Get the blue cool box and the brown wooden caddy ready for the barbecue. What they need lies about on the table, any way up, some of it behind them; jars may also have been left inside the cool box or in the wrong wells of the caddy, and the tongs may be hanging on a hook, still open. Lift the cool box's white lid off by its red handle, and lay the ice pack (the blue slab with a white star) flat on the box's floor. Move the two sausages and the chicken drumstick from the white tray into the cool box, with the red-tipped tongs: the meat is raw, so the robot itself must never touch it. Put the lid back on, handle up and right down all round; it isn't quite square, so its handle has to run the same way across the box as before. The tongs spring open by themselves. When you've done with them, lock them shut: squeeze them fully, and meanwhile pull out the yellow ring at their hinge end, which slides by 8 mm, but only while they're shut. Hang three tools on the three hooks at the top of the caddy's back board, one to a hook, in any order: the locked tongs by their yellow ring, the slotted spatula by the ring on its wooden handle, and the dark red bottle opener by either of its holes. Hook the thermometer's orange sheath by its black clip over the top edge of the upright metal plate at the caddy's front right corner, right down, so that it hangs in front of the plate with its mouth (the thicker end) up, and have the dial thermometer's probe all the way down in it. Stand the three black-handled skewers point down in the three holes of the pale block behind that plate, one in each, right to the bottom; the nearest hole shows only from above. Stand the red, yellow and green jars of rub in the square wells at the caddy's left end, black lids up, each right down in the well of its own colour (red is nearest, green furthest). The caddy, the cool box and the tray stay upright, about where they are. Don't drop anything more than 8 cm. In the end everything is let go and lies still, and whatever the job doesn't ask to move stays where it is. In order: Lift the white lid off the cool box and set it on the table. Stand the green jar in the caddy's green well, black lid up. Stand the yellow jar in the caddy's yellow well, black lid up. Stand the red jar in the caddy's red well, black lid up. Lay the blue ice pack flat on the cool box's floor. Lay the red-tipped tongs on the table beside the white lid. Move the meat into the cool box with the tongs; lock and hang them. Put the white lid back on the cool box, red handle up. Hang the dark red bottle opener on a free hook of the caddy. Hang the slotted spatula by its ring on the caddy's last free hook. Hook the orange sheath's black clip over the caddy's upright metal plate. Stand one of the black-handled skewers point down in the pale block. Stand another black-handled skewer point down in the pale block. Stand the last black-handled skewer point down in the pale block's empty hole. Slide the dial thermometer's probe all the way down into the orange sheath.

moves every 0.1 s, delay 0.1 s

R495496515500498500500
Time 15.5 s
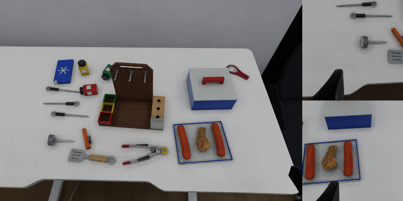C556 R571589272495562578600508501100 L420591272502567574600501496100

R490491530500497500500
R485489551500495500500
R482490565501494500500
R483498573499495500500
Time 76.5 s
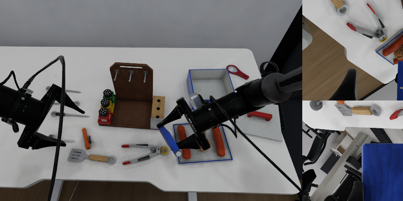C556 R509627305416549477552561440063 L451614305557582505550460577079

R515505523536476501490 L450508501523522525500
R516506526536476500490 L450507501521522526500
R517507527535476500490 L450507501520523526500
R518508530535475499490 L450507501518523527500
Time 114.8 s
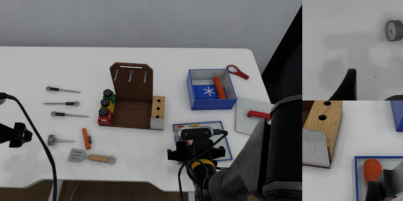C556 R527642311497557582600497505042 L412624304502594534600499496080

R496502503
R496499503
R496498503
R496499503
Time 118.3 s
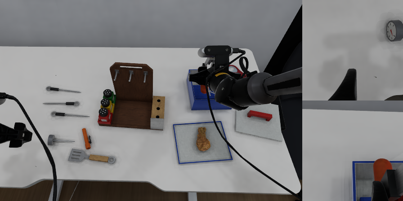C556 R544626362500556583600499501034 L412624304502594534600499496080

R497498502500499501504
R497498501
R498499501500499501490
R498500500
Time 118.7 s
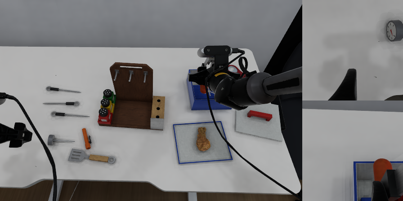C556 R544626363499556583600499501034 L412624304502594534600499496080

R498500500499500500504
hold
R500501499499500500490
R499501499
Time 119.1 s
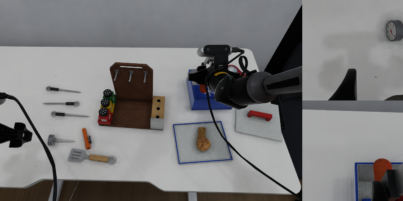C556 R544625363499556583600500502034 L412624304502594534600499496080

R499500499500500500504
hold
R498509498502497500490
R497518496503494500490
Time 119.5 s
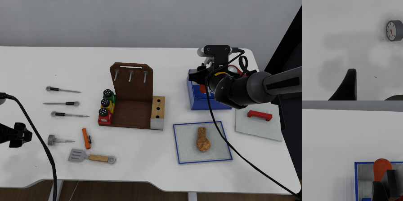C556 R544626363499556583600500502034 L412624304502594534600499496080

R497527497503495500504
R499531498502497500500
R501526500502499500490
R503521501
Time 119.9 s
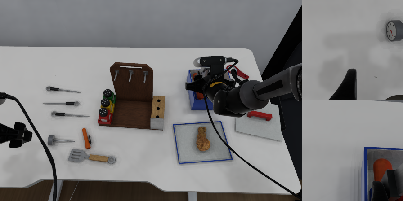C556 R542635362494555583600500508034 L412624304502594534600499496080

R503511501502501500504
R503504501
R503500501502501501490
R502499501
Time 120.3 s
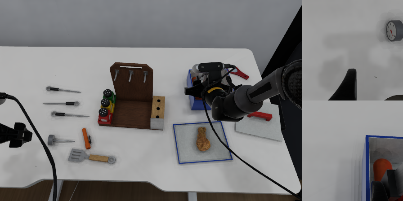C556 R542639362494555583600499508034 L412624304502594534600499496080

R502499501501501500504
R503500500
R502501500500500500490
R502500500
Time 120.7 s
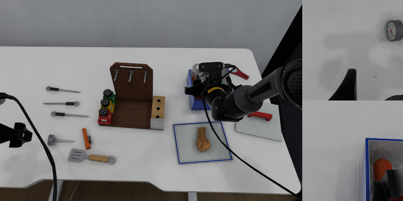C556 R542639362494554584600500507034 L412624304502594534600499496080

R501500500500500500504
R500500499
R500500499500500500490
hold
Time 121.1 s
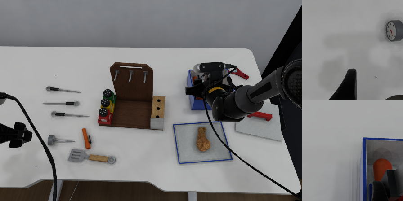C556 R543639362494554584600500507034 L412624304502594534600499496080

R499500500500500500504
hold
R499500500500500500514
R499500500500500500507
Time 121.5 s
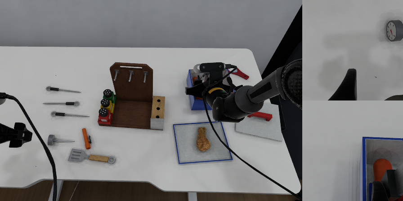C556 R543639362494554584600500507037 L412624304502594534600499496080

hold
hold
hold
hold
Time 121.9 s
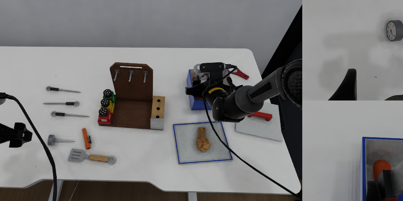C556 R543639362494554584600500507042 L412624304502594534600499496080

hold
R502494501
R504488501
R505476500
R506465500
R503454490
R499447480499500501500
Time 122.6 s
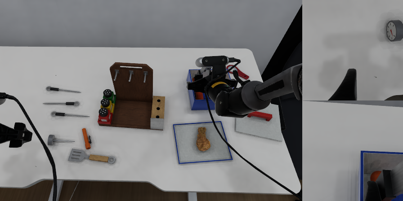C556 R543631362494553585600500507042 L412624304502594534600499496080

R495454458497500503500
R492464439496500505500
R487485427494501506500
R483500424493502507500
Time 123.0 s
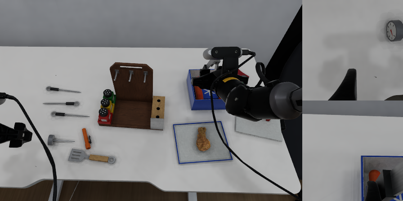C556 R542615349493553584600504505042 L412624304502594534600499496080

R482515426492503506500
R484521429492505505500
R491526430493507501500
R498528430493508498500
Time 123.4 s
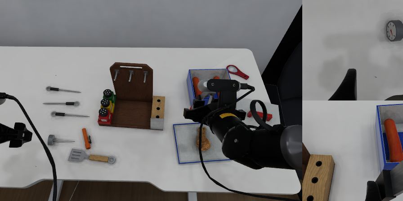C556 R534620324492561579599510502042 L412624304502594534600499496080

R510525436496509494500
R520524442497509491500
R521522459499507492500
R519521475501505494500
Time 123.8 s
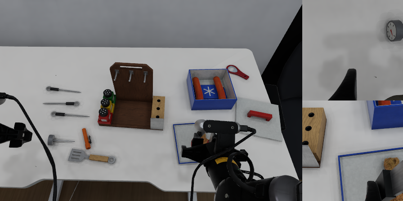C556 R535628303502564577600504494042 L412624304502594534600499496080

R512514488501503497500
R506507495
R502503498
R503502499
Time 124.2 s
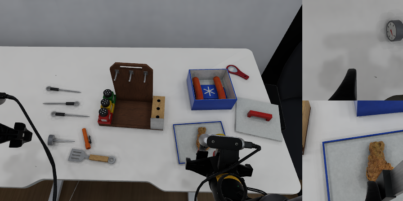C556 R538631298507563577599501490042 L412624304502594534600499496080

R503502499
R503502499
R502501499
hold
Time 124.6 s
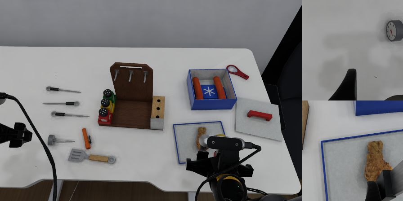C556 R539632298508563577599501490042 L412624304502594534600499496080

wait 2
R502501515502501499500
R503502529503501499500
R503502540505501500500
R499500545506501502500
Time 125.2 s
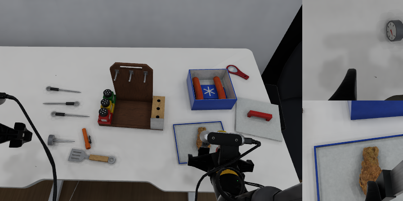C556 R541633303510562578599498489042 L412624304502594534600499496080

R497503545506500502500
R498507544506500502500
R497516531504500502500
R496522520503500502500
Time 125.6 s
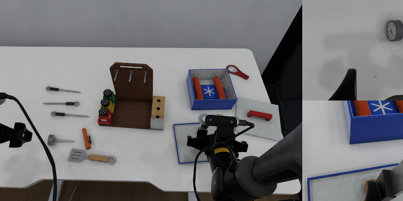C556 R542636316511558581599498488042 L412624304502594534600499496080

R496521510
R497518507502501503500
R497509505501501503500
R497503505
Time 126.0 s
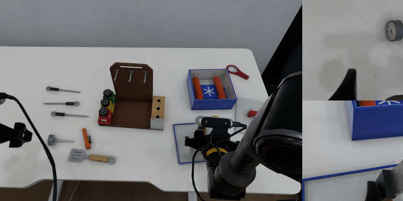C556 R542643318510557581599498489042 L412624304502594534600499496080

R497499505
R498498504
R498498504
R498498504
R499499503
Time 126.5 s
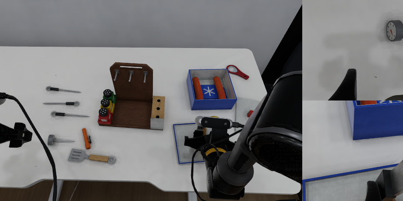C556 R542644319510557581599500488042 L412624304502594534600499496080

R499499502
hold
hold
R500499500500500500485
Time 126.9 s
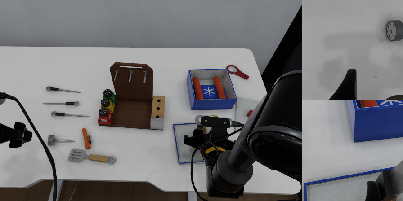C556 R542644320510557582599500488042 L412624304502594534600499496080

R500500500500500500485
R500500500500500500492
R500500500500500500493
R500500500500500500493
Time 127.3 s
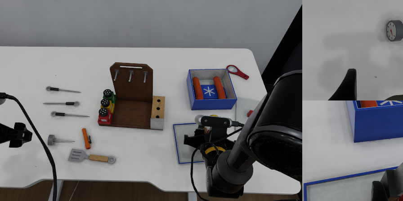C556 R542644320510557582599500488034 L412624304502594534600499496080

R500500500500500500493
R499495500
R498491499
R498484499
R499480498
R501465505500499500490
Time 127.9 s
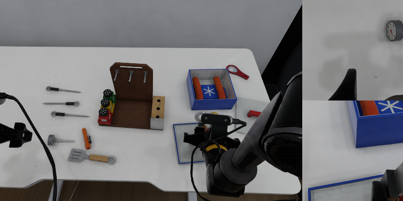C556 R541640320510556582599501488034 L412624304502594534600499496080

R502453511500498501490
R505459530500495503490
R509470548500492504490
R514482559500490503490
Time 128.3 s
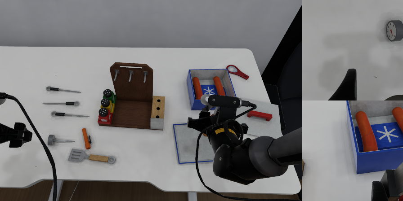C556 R543627327507556583599504489034 L412624304502594534600499496080

R517486563501488500490
R517490565500490497490
R516494568499493495490
R511500563498495494490
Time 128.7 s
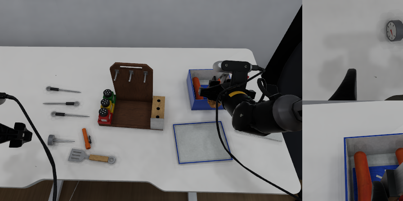C556 R550622349498554584600506498034 L412624304502594534600499496080

R509504558498496494490
R505511540498497496490
R503517525499497497490
R500514510499498498490
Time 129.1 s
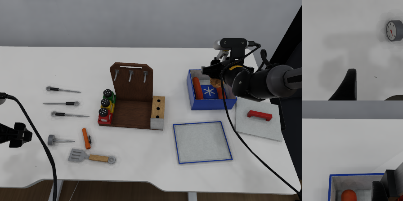C556 R554623367498556583600501501034 L412624304502594534600499496080

R499508504
R499501503
R499498503
R499498503
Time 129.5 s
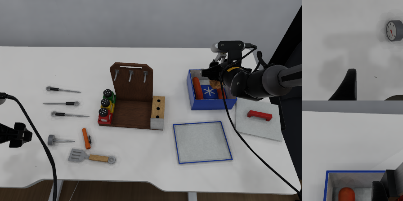C556 R554626368498557582600500502034 L412624304502594534600499496080

R499499503
R499499502
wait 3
R498507499504502501490
R497516498508505501490
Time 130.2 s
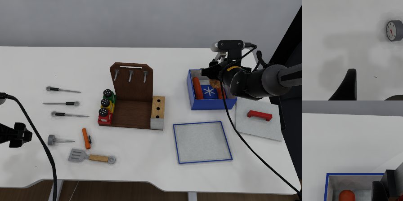C556 R554626369498556583600500502034 L412624304502594534600499496080

R497526497507505501490
R497533496503503501490
R499529496
R499524496
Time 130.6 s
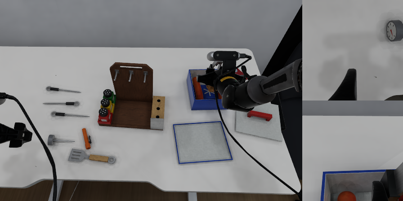C556 R553634369502550587600500498034 L412624304502594534600499496080

R498513497
R498506497
R498502498
R498501498
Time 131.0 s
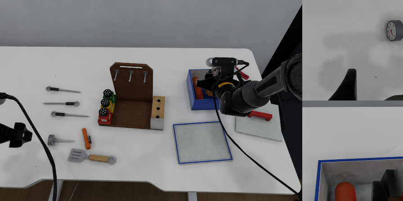C556 R554638368502550586600501497034 L412624304502594534600499496080

R498502497
R498502497
R499502498
R499502498
R500502498
R500501498
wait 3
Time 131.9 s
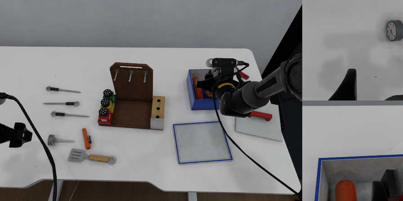C556 R554639368502550586600501497034 L412624304502594534600499496080

hold
R500500500500499500514
R500500500500500500507
hold
hold
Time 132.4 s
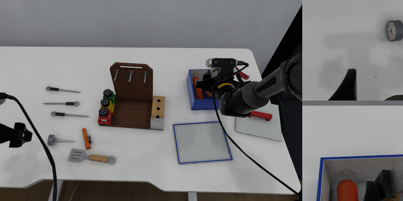C556 R553639368502550586600501498043 L412624304502594534600499496080

hold
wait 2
R501494500
R500488500
R501476500
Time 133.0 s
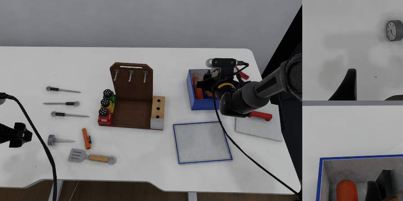C556 R553638368502550586600501497042 L412624304502594534600499496080

R500466499
R487460496498496502500
R474459493495494505500
R452471485490489510500
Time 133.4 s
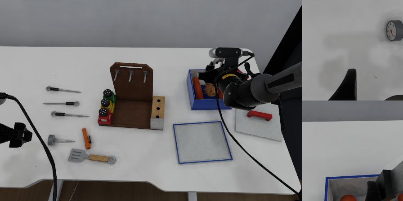C556 R552628368501550587600503498042 L412624304502594534600499496080

R436482479487485514500
R429490471483484515500
R429493464481484514500
R433494457479486510500
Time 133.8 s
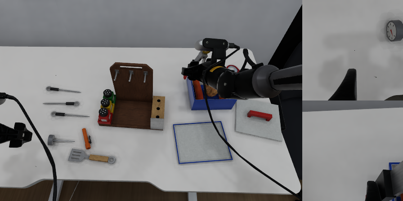C556 R532622361480560577598519510042 L412624304502594534600499496080

R438495451478488508500
R445497450477490504500
R464498462483495501500
R467499460481497497500
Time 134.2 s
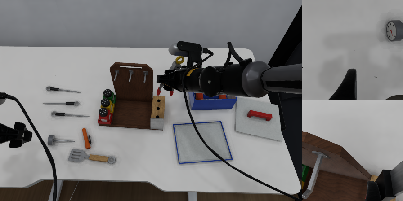C556 R512622346465574557593532517042 L412624304502594534600499496080

R468503460482500491460
R466506457481503486460
R469512467485510483473
R474519477490514479476
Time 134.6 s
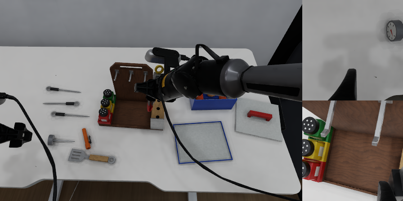C556 R499622334471586542596528510025 L412624304502594534600499496080

R475522490500519479475
R474521497507522479476
R473517506516526484490
R473513511522527487490
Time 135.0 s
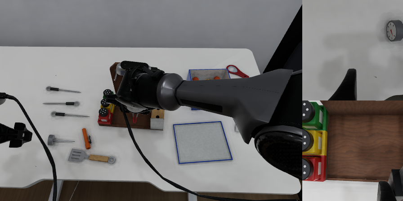C556 R486630330496590543599508492025 L412624304502594534600499496080

R487512519518520491490
R501511525511512494490
R509506520505506496490
R512501515503504497490
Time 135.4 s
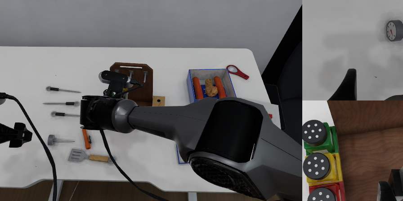C556 R479636334511582556597503476025 L412624304502594534600499496080

R510497509502503497490
R507496506502502497490
R507497505502502497490
R507497505502502497490
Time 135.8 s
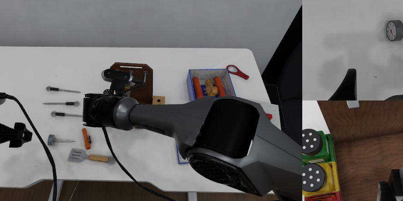C556 R480636335513581557597502475025 L412624304502594534600499496080

R507497505501502498490
R505498503
R503499502
hold
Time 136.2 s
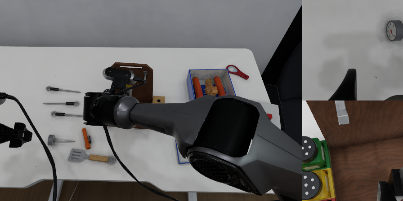C556 R481636337515580558596501474025 L412624304502594534600499496080

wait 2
R501502503501500500490
R501504506502500500490
R501505509
R500505510
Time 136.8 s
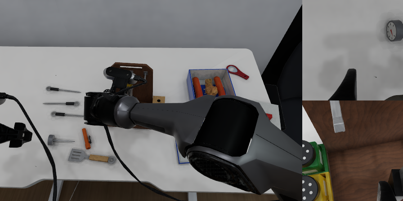C556 R482636338516580558596500473025 L412624304502594534600499496080

R499503507
R498501504
R496500501
R496500501
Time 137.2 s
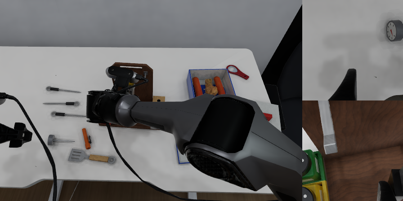C556 R483637340517579559596500472025 L412624304502594534600499496080

R496501501
R497501500
R498501500
hold
hold
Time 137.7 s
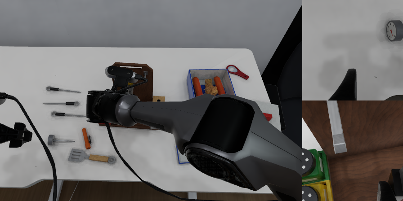C556 R482637340515579559596502473025 L412624304502594534600499496080

hold
R500502503
R500503507500500499490
R501504510502500498490
R502503511504500498490
R503503511506500498490
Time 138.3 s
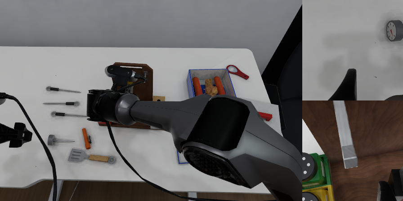C556 R482638342516579560596501474025 L412624304502594534600499496080

R502502512507501498490
R501502511508501499490
R500502510509501499490
R500502510510501499490
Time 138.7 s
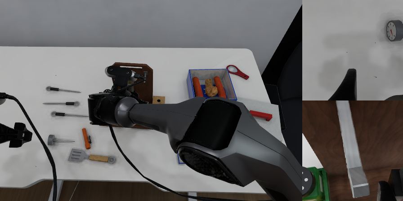C556 R483639346518573566597499474025 L412624304502594534600499496080

R501502510510501498490
R501504507507501499490
R501506504505501499490
R501510500
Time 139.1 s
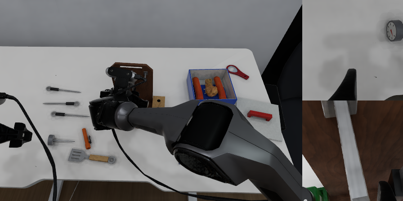C556 R483640350519566572597501474025 L412624304502594534600499496080

R501513498
R500510497
R500507497
R500506496
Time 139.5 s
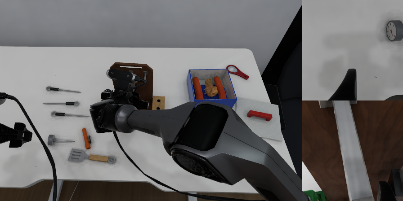C556 R484642350520564574596501474025 L412624304502594534600499496080

R500505496
R500506496
R500506496
R500505496
R500505496
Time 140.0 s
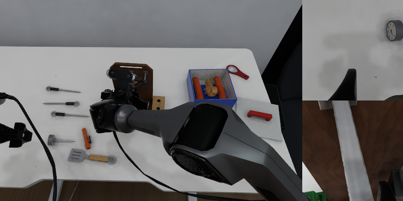C556 R484642351519564574596502473025 L412624304502594534600499496080

R500505497
R500504497
R500504497
R500504497
R500504497
R500503497
R500503498
R500503498
R500503498
R500503498
R500503498
R500502498
R500502498
R500502498
R499502499
R499502499
